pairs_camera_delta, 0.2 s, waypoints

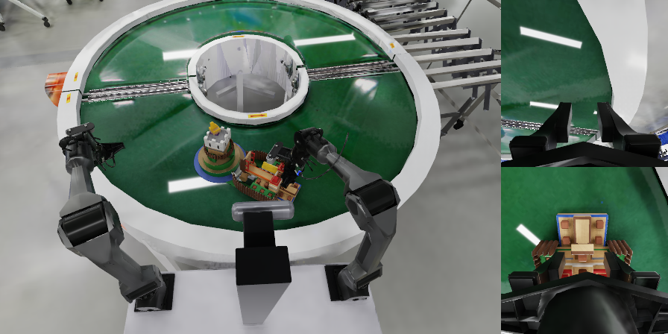R 137 36 966, -11 53 84, -49 71 -51, 53. L -487 -29 919, -22 14 97, -89 37 -26, 30. Camera 920, 1 -57 -82

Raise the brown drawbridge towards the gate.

R: position x=+2 y=-4 z=-2 rotation rx=+1.5 ry=+0.6 rz=+0.0 grip=+1 | L: position x=+0 y=-1 z=+0 rotation rx=-0.1 ry=-0.1 rz=+0.0 grip=+1
